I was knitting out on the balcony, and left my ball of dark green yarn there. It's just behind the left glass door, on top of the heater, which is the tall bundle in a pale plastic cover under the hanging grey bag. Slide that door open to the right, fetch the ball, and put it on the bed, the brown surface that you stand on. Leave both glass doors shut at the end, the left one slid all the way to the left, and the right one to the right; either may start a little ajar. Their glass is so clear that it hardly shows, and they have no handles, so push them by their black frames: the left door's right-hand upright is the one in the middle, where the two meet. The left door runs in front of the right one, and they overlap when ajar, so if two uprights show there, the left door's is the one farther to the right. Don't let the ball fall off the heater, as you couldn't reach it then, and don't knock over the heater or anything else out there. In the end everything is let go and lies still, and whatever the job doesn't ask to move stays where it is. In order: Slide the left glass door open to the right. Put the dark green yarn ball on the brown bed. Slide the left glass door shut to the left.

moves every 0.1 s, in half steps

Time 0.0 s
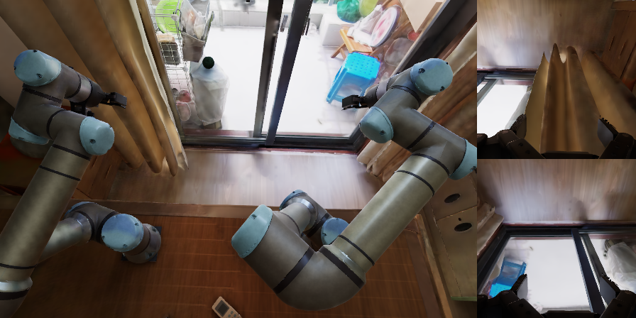C562 R598663389499588547400497502088 L392666392502589546400501504087

R495508506503500500500
R491514511506500499500
R478534528517502498500
R467546538522502497500
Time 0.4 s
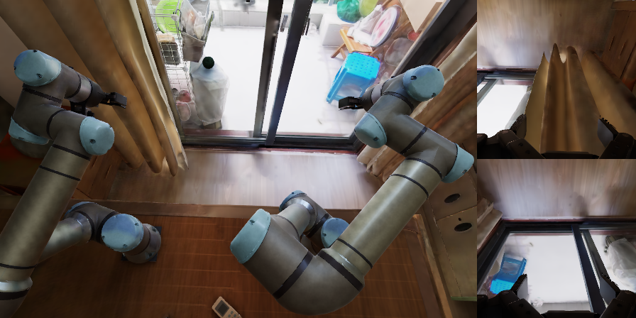C562 R596667392500585553400498503088 L392666392502589546400501504087

R450572560535504497490
R443582572541504497490
R434596583547504496477
R437594583545504495487
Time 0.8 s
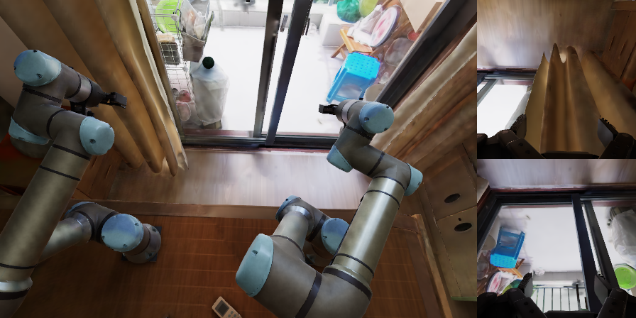C562 R586682405503568573400500505071 L392666392502589546400501504087

R458564553530502498487
R463558553528502497487
R477534535520502498486
R462560554527502498487
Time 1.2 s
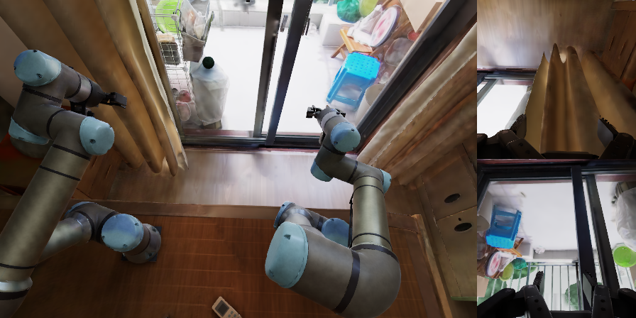C562 R579692414506554584400501506051 L392666392502589546400501504087

R474538536520502498500
R462560554525502497487
R475538539520502498487
R464560558527502498487
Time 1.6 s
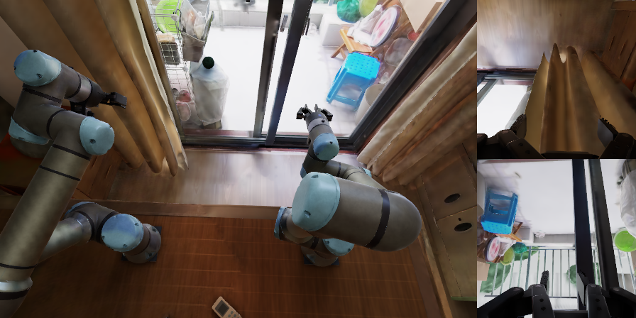C562 R574700422508543590400501508038 L392666392502589546400501504087

R475538539521502499500
R460564563530504498486
R456566578538504497487
R444592606547504496474
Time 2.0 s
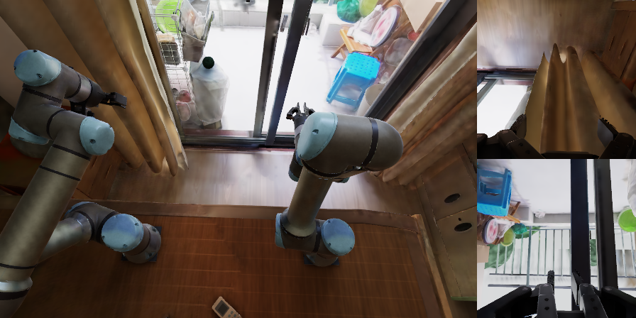C562 R568709433510525596401501510024 L392666392502589546400501504087

R448586607548504494487
R453580614548504494476
R456576616548506494489
R463566621547504496490
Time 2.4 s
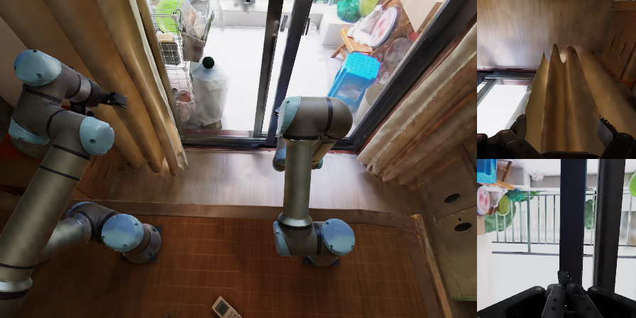C562 R559725456514490599401501514000 L392666392502589546400501504087

R468558620545504495500
R481542608528502497500
R486532591511502499500
R496518560
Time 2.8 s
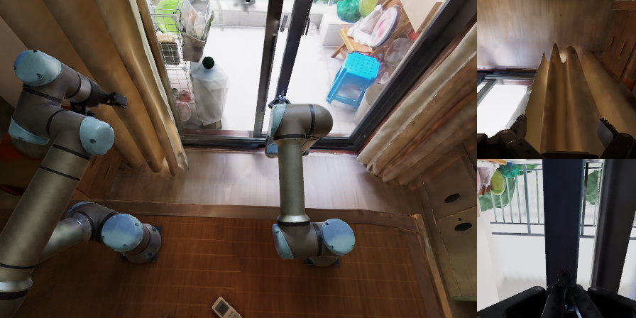C562 R555732475515474596401500515000 L392666392502589546400501504087

R496512540
R499506517
R498504509
R499502502
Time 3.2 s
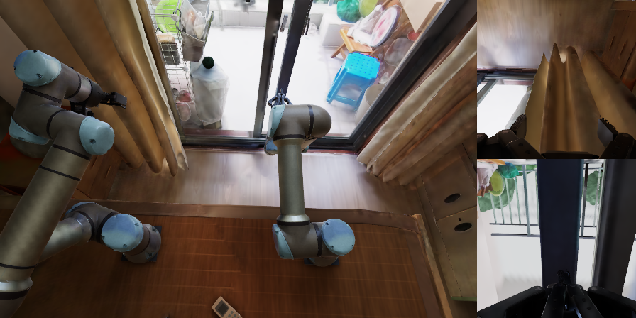C562 R555733478515475596401500515000 L392666392502589546400501504087

hold
R492502504
R484502508
R469502511
R460502512
R459502516
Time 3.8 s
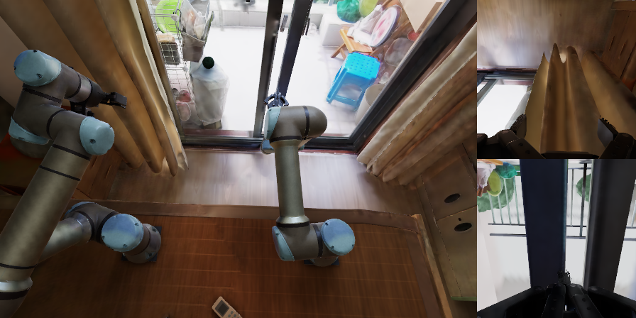C562 R549733480515475596401500515000 L392666392502589546400501504087

R465502521
R480502528
R491502531
R502502530
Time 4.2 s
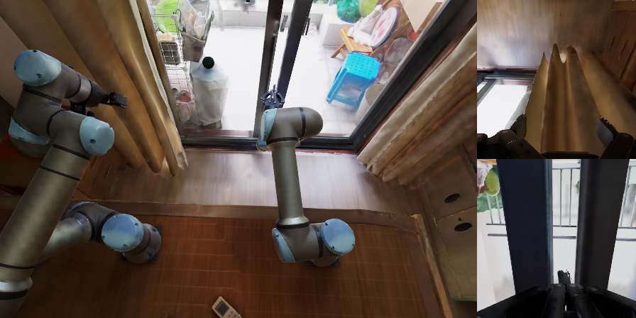C562 R546733485515475596401500515000 L392666392502589546400501504087

R506502525
R510502513
R511502506
R510502500 L507500501
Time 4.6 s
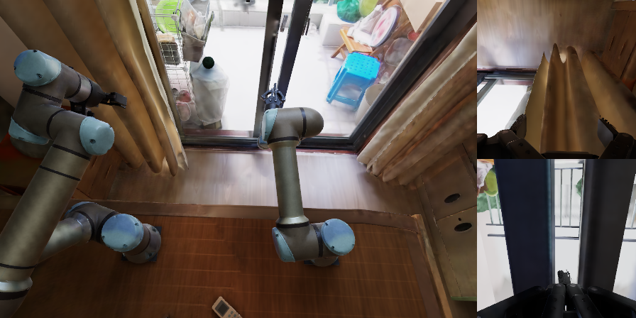C562 R547734487515475596401500515000 L392666392502589546400501504087

R510500500 L516500500502498501500
R511500499 L536502500504498501500
R514500498 L551504500507496501500
R524498499 L579508504509496502500
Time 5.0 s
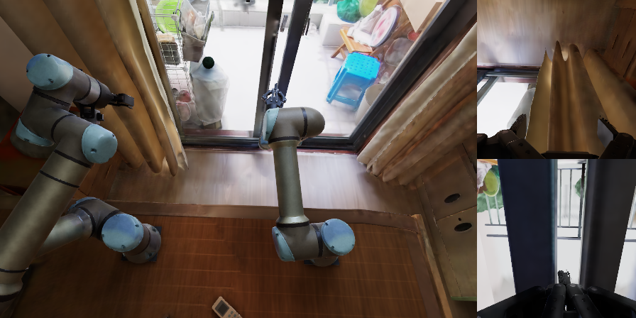C562 R548734487514475596401500514000 L399666392501588548400500502087

R534498502 L593508508510494500500
R547496502 L611512511512492502500
R553496501 L617514516514490501500
R561496500 L621518524513490503500
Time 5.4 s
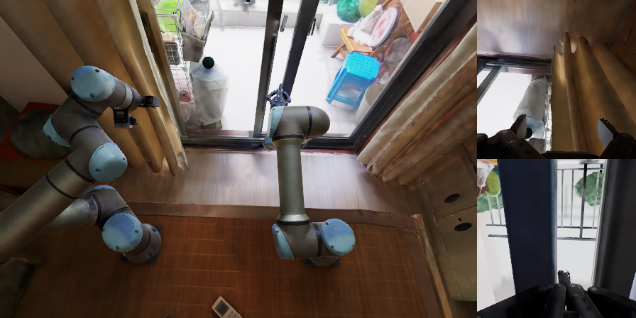C562 R555734487514475596401500515000 L419668394498584555400499497087

R567496499 L620520532513492503500
R577496500 L617524539513492503500
R584496500 L616524544514492501500
R594496501 L610528554513490503500
